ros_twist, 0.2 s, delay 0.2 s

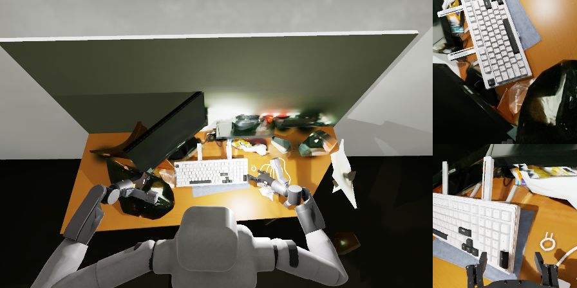R 398 -226 112, 59 58 -57, 43 -82 -38, 70. L 341 318 233, 52 -31 -80, -77 24 -59, 0. Camera -8 0 1258, 46 -1 -89, -1 -100 1

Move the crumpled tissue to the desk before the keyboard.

right_twist: {linear: {x: 0.061, y: -0.106, z: 0.049}, angular: {x: -0.35, y: 0.03, z: -0.42}}
right_gripper: {position: 0.070}
left_twist: {linear: {x: 0.000, y: 0.000, z: 0.000}, angular: {x: 0.00, y: 0.00, z: 0.00}}
left_gripper: {position: 0.000}
